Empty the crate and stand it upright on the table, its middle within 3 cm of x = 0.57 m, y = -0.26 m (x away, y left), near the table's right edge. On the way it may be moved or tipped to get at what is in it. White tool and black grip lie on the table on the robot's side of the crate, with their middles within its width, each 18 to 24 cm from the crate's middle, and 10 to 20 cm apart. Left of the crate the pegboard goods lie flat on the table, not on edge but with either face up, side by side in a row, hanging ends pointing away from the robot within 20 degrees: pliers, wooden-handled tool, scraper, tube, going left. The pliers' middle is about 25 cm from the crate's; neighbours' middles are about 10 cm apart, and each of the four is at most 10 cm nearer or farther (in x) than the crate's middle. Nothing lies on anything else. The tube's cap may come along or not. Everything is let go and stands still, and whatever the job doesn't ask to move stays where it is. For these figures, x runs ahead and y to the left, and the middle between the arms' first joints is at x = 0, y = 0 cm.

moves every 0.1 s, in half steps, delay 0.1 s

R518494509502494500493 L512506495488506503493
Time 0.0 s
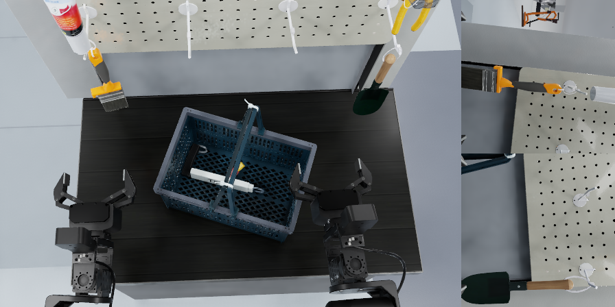C569 R544741339490503600600502510109e560721201 L436740336498490600599487501109e431721199

R535490518504488500493 L523512489475512509493
R549486523506488498487e574498530 L527508485471514510487e430482470
R547486525506488500490e584494533 L527508483471514508490e423480482
R541488524506486498486 L533508484471518510487
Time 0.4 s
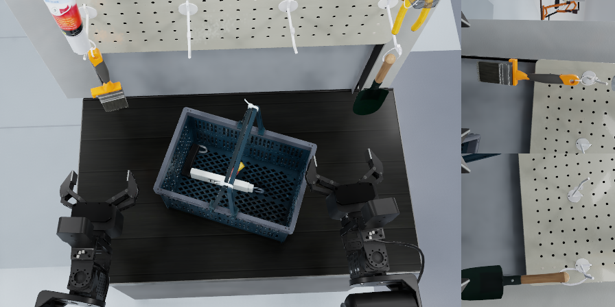C569 R552739343482499598598503518097e568720205 L440743335506511599600493495096e424719196

R539488522506486498490 L533510484471516510491
R545486523506488498487e556488535 L529506486471514510487
R549484525506490498491e558486537 L529506486471514510491
R541488524506486498487 L529502490473514509487
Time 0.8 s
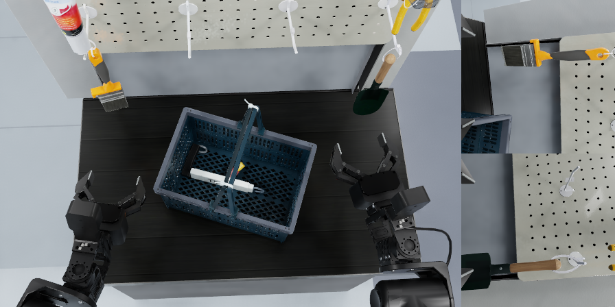C569 R561736347471494595595502530080e580718213 L447748331516537591599497484081e415716197

R539488524506486500490 L529502492473514509491
R547486525506488500486 L529502492473514511487
R549484525506488500491 L527500491473514511491
R547486525506490498487 L528500496477512509488
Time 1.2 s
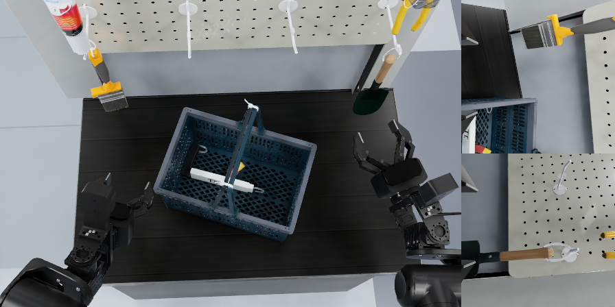C569 R568734351461491592592502539067e584717219 L452750328521555581597499476068e412715203

R541486522506492498491 L526500499484510507492
R531488518504494500494 L522500499488508503495
R525490515502496500490 L520502501494504502500
R519492511502496500491 L520504501
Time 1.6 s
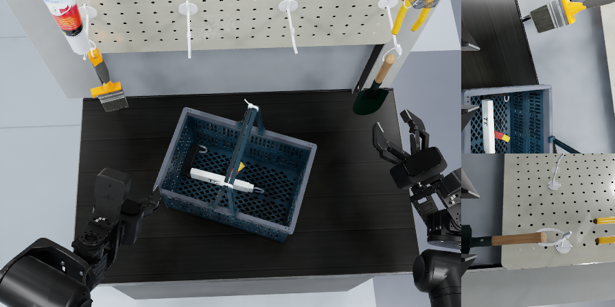C569 R574732354456489589590501544056e587715225 L457751327523563574596500471061e412716209

R518492509504498500494 L518508499
R516494509502498500500 L514508499
R514494509 L514506499
R514494507502498500500 L514508499
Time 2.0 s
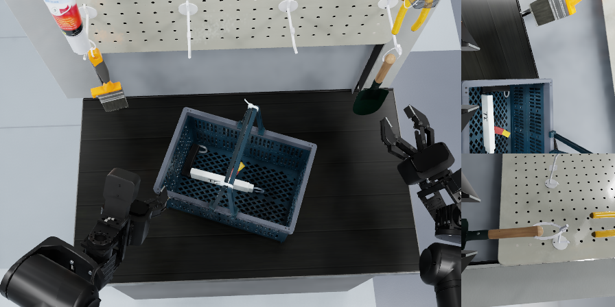C569 R576731355455488588589500546051e587714228 L460753327523564574595500470061e414717210

R514496507502496500500 L512508501
R512496507 L508506500
R508494504 L504502500
R504496502
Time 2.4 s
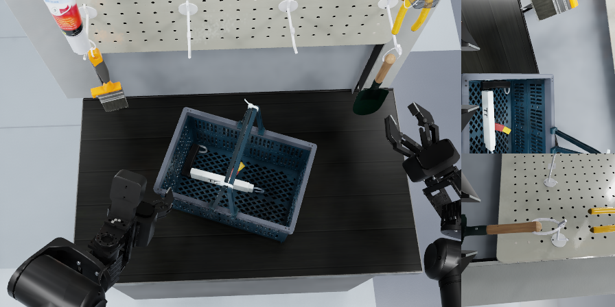C569 R578731356453487587588500548051e588714231 L462754326523564574595500470061e415717211

R502496502
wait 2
R491494522 L507518522
R480490543 L512538545
R469488552 L515542549498502500493
R471492546 L514534543498502500493
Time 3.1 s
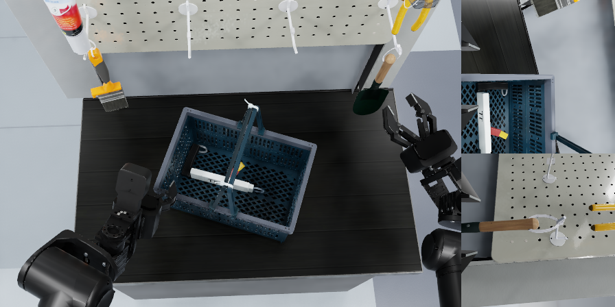C569 R575729362453487587588500547051e586713235 L463760333523564573595500470059e417717215

R480494531 L508518529500500500495
R485496525500500500493 L507514522500500500486
R485498525500500500493 L507516522500500500487
R485496523500500500495 L507516520500500500491
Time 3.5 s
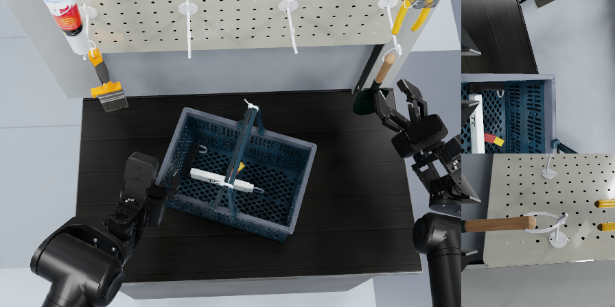C569 R572729368453487587588500547046e584712241 L465764338523564573596500470045e419717220

R487496515 L507510514
R489500513500500500492 L504504506500502500460e489494511
R489502513500498500492 L502500502500502500460e486494507
R487498513500498500495 L496500502500500502470
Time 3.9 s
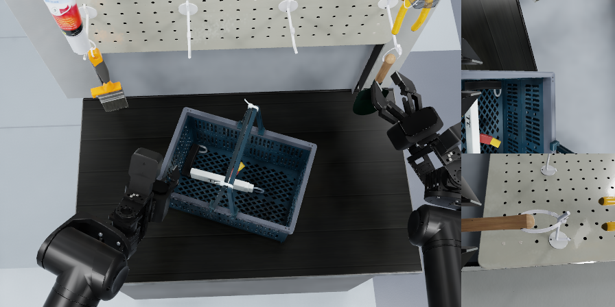C569 R571728371453487587588500547039e582711245 L466765340523564573595500470010e420717223

R489498513 L500498502500500500490
R489500513 L500500500500500500491
R489500509 L500500500500500500491
R492498506500500500463
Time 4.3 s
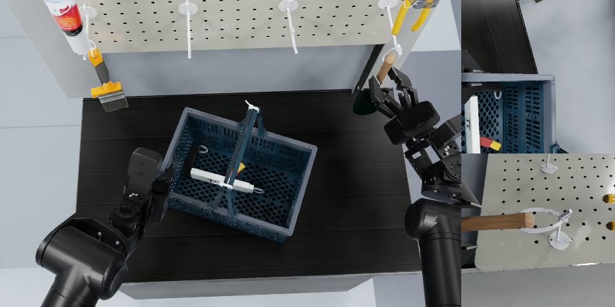C569 R570727374453487587588500547031e581711247 L466765340523564573595500470010e419717223

R494502502500500500463
R496502500500500500475
R496502500500500500485 Le488496503
R496502500500500500485 Le488496503
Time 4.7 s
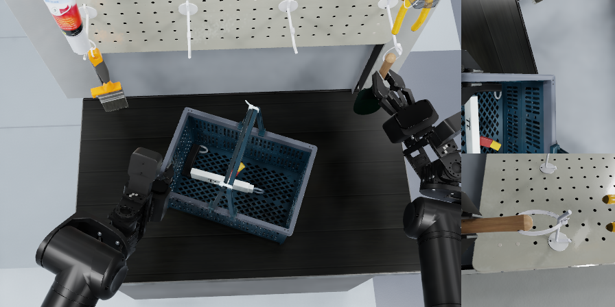C569 R569727374453486587588500547016e581711248 L466765340523564573595500470010e419717223

R496502500500500500485
hold
hold
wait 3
R500492496 L510470505504506508491
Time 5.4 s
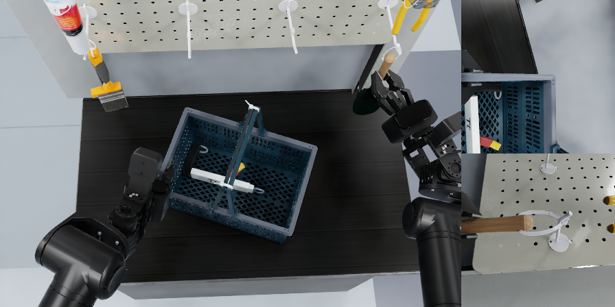C569 R569727374453486587588500547016e581711247 L466765340523564573595500470010e417716224

R501484490 L518442509507512518491
R503480486 L523424515511514521490
R506482464 L529424522513518521491
R507480444 L535424526515522523491
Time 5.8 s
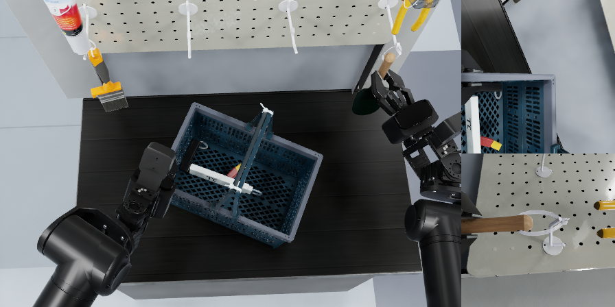C569 R568723371453486587588500547016e583712242 L469755341521565574591515461010e415714229

R506494456 L525448519511516515491
R505494454 L527450518511518515491
R507484442 L533444518513524521490
R512488429496500498490 L543436520517528521490
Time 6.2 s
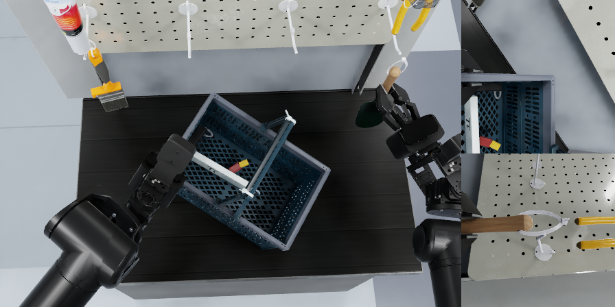C569 R569720360453486587588500547016e588713229 L475745345523562575581530450010e412709238

R516494427494500498490 L543438520519528521491
R518496429492500496490 L543442516519528519491
R520500429490502495490 L545444515519530519491
R520496429492502494490 L545446511521530517491
